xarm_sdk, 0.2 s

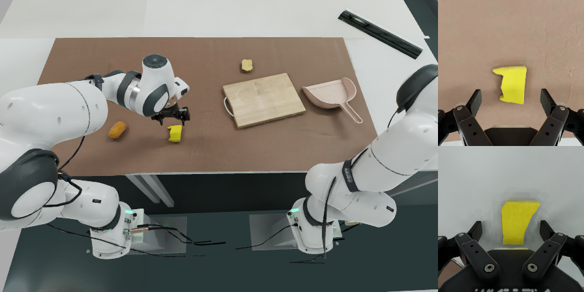R 289 -883 14, 0 0 -100, -64 -77 0, 88. L 345 163 67, -1 0 -100, -3 -100 0, 87. Camera -168 -1 920, 43 -3 -90, -2 -100 2
right.set_servo_cartesian([289.4, -882.7, 14.2, 179.9, 0.2, -39.5])
right.set_gripper_position(850)
left.set_servo_cartesian([345.0, 162.7, 67.3, -179.9, 0.8, -1.8])
left.set_gripper_position(845)

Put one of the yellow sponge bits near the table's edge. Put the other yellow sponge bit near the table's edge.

right.set_servo_cartesian([289.6, -882.7, 14.6, 180.0, 0.3, -39.5])
left.set_servo_cartesian([343.2, 161.0, 65.3, -179.9, 0.9, -1.9])
left.set_gripper_position(850)
